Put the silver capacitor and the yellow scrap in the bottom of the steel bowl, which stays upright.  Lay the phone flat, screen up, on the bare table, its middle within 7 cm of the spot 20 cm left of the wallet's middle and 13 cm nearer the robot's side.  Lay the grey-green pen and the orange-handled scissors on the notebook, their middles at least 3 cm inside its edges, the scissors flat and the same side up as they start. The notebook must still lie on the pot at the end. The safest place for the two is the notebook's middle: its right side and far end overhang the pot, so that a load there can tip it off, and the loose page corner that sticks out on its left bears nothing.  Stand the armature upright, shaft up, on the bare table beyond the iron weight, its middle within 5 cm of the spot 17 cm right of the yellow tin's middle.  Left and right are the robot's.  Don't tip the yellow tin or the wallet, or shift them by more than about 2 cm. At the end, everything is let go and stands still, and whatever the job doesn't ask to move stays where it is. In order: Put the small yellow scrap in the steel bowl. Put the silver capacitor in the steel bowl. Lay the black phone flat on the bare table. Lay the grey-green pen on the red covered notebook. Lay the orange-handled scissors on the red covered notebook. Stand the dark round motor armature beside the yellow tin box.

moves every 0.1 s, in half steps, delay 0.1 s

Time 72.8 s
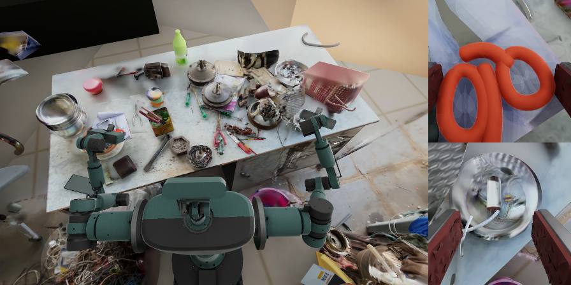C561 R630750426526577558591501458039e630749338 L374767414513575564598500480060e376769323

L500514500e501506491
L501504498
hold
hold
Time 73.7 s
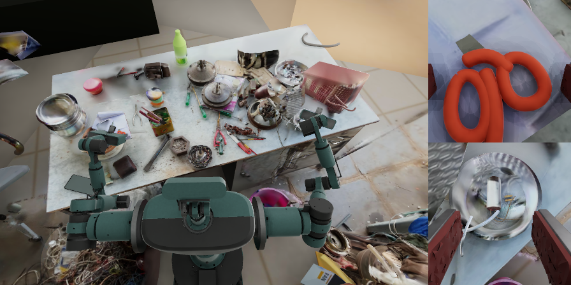C561 R630750426526577558591501458039e630749338 L374770414514576564598500480069e377770321

hold
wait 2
L500478500
L502456501
L528442494500502500500
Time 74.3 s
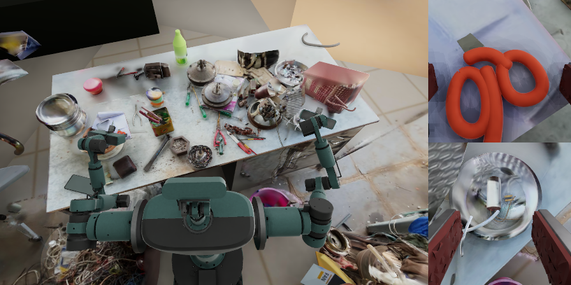C561 R630750426526577558591501458039e630749338 L374768414513576564598500480069e377769323

L553436485497504501500
L572436480497506501482
L581438479499506502482
L585438477496508502494
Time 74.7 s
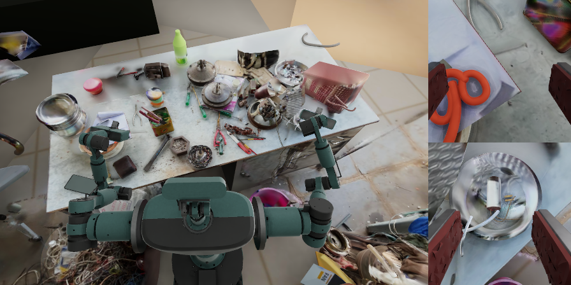C561 R630750426526577558591501458039e630749338 L386755410515577562597500477053e381764333

L583436475496508502500
L582438477497506501500
L582438477497506501500
L584438478498506503500
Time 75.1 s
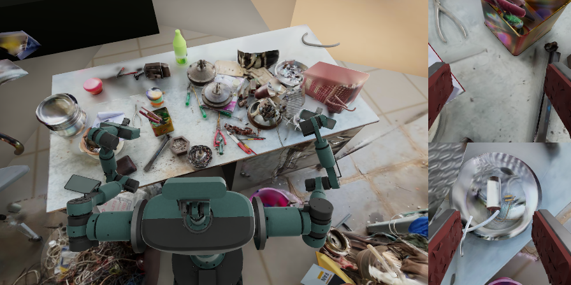C561 R630750426526577558591501458039e630749338 L404742405517579558596500472051e391755344

L584438478498506503500
L582438477497506501500
L583438475497508501500
L564452482497506501500
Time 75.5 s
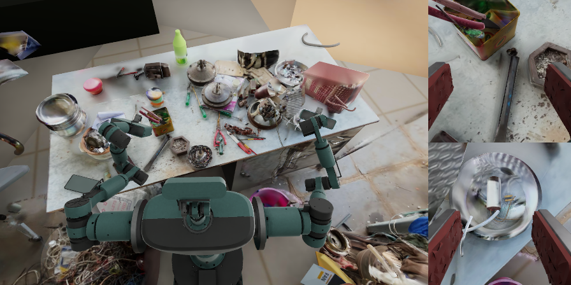C561 R630750426526577558591501458039e630749338 L422729400519581556595500468051e404744353

L548464488
L523482494e506480509
L504494498e491494506
L498500499
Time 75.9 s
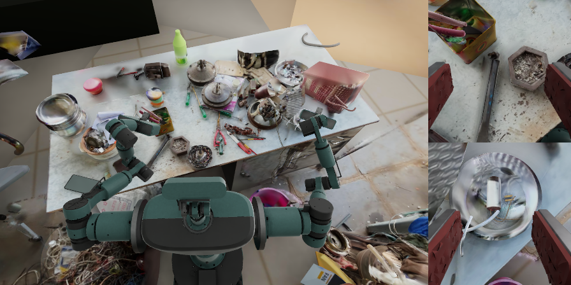C561 R630750426526577558591501458039e630749338 L431723398520582554594500466051e411737356

hold
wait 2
L521516501496504502500e506508494
L576558504492508505500e523534477
L641608497487514506500e543562452
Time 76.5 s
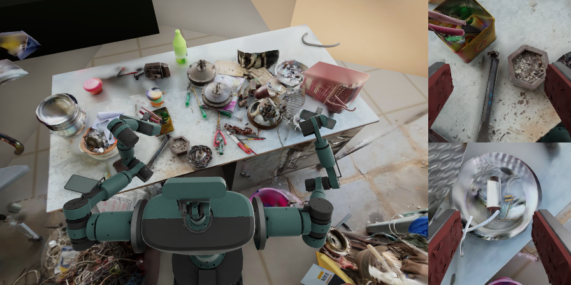C561 R630750426526577558591501458039e630749338 L434726398519583553594501465051e412739354

L678640473484520506500e554572435
L690646447485524505500e558570426
L663622437489520502500e551554433
L604578451494512501500e532534454
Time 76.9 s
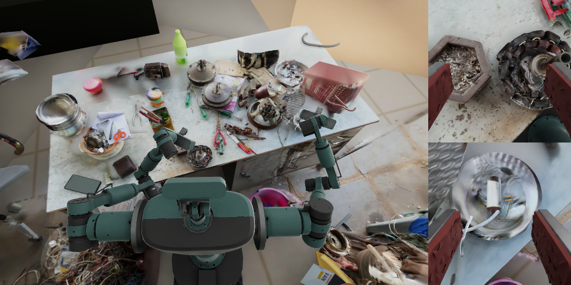C561 R630750426526577558591501458039e630749338 L471753391523588541587500451051e422751343

L541530477e513514480
L506506494
hold
hold
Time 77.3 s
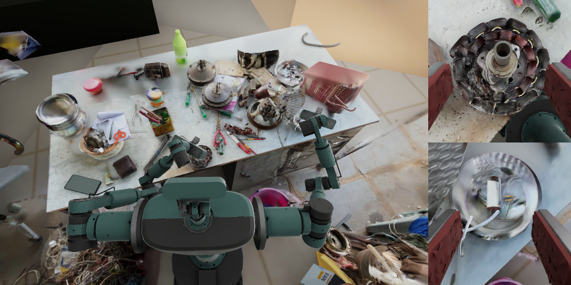C561 R630750426526577558591501458039e630749338 L481760386524589539585500447051e426755337

hold
L502508504500500500484
L506518509500500500484
L506520509500500500495
L506520509
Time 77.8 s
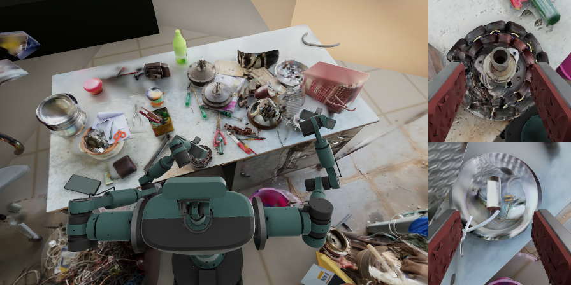C561 R630750426526577558591501458039e630749338 L482762387525589539585500447035e425756337

L506522509e510512480
L506520509e515512477
L507522507
L507522507
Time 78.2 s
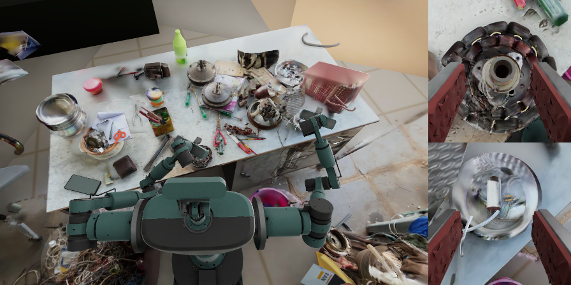C561 R630750426526577558591501458039e630749338 L483766389524589539585500448035e426758334

L506520509
L506518509
L502510504500502500465e512506486
L500504500500500500465e512504486
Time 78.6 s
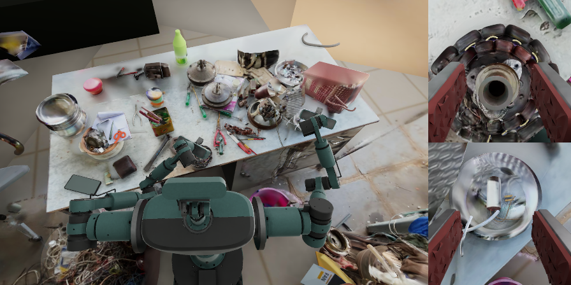C561 R630750426526577558591501458039e630749338 L484770391525589539585500447027e426759333

L501502498498500499481
L500500500500500500487
L500500500500500500487
L500500500500498500487
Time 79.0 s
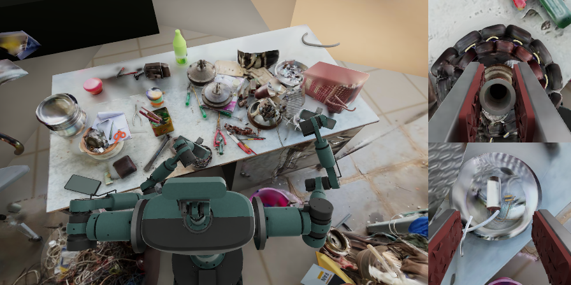C561 R630750426526577558591501458039e630749338 L484770391525589539585500447014e427759332

L503482499
L504464498
L507450497
L510438499
L509436501e539464509
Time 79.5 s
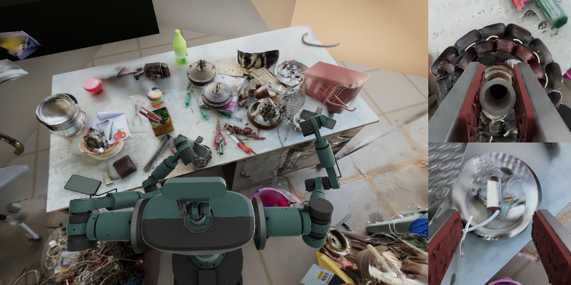C561 R630750426526577558591501458039e630749338 L484764390523590538585500448014e430755334

L507436504e539462509
L502436511
L496438517
L488444526
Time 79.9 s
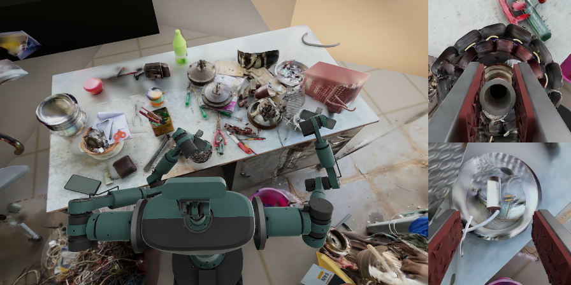C561 R630750426526577558591501458039e630749338 L485752391523590538586500448014e437747337

L486446532
L488452530
L488460526501498498490
L493476514
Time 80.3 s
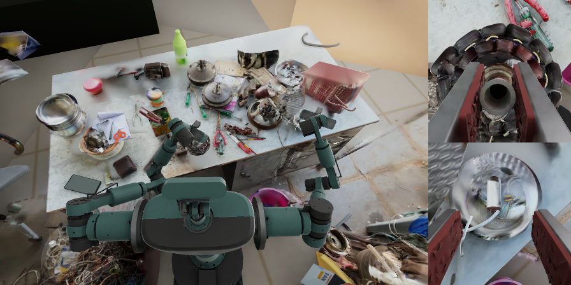C561 R630750426526577558591501458039e630749338 L482742397523590538586499448014e438740342

L499490504
hold
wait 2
L502502511e497496505
L500510540502500504490e487490516
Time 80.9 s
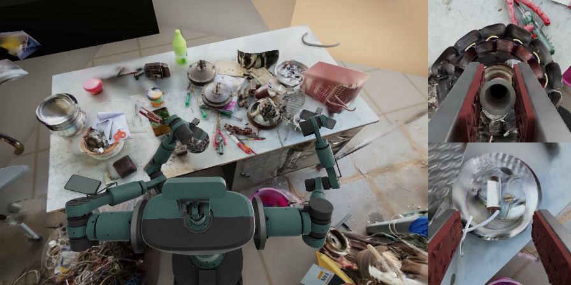C561 R630750426526577558591501458039e630749338 L481740399523589538586499448014e438737344

L494518575502500508490e474478529
L483524603500500507490e464466541
L471524622e456460545
L458522626500496500490e453454546
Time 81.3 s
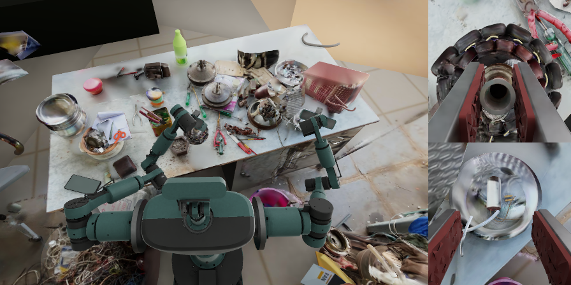C561 R630750426526577558591501458039e630749338 L479745416520590538586503448014e432732350

L449518622501494498490e453448543
L446512608501492496490e457452536
L455504580500492493490e467460524
L472498546502496494490e481476514
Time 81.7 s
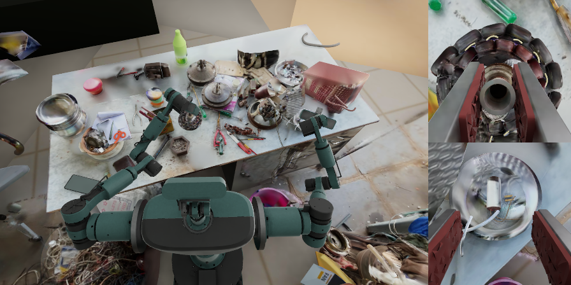C561 R630750426526577558591501458039e630749338 L469750440520590538588501452014e423723358

L488496518e491490506
L498498503
hold
hold
